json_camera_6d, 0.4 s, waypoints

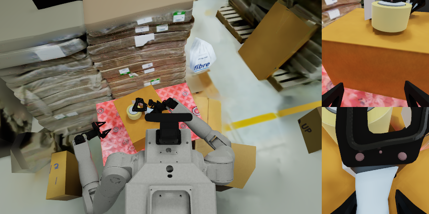R -75 31 1362, -71 26 65, 15 -85 50, 47. L -405 145 1320, 75 -42 51, 64 66 -40, 76. Camera 1452, -2 -50 -86
{"right": {"position": [-0.075, 0.031, 1.362], "rotation": [-0.686, -0.452, -0.570, 0.148, -0.854, 0.499], "gripper": 0.047}, "left": {"position": [-0.405, 0.145, 1.320], "rotation": [0.165, -0.629, -0.760, 0.637, 0.656, -0.405], "gripper": 0.076}}

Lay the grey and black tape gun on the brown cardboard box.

{"right": {"position": [-0.075, 0.032, 1.364], "rotation": [-0.686, -0.459, -0.565, 0.155, -0.850, 0.504], "gripper": 0.002}, "left": {"position": [-0.405, 0.145, 1.320], "rotation": [0.165, -0.629, -0.760, 0.637, 0.656, -0.405], "gripper": 0.078}}
